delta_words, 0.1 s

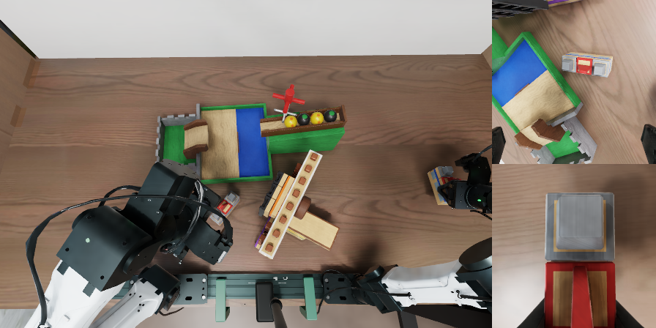R 532 729 189, -8 91 41, 100 8 0, 31. L -99 550 94, 27 92 27, -54 38 -75, 90. Camera 806, -2 94 34, 100 2 0

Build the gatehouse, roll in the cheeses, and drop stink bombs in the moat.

R left 4 up 37 away 26 tipnear 1 cw 3 tipright 2 close 14 L right 13 up 13 near 10 tipaway 2 cw 1 tipright 5 open 1
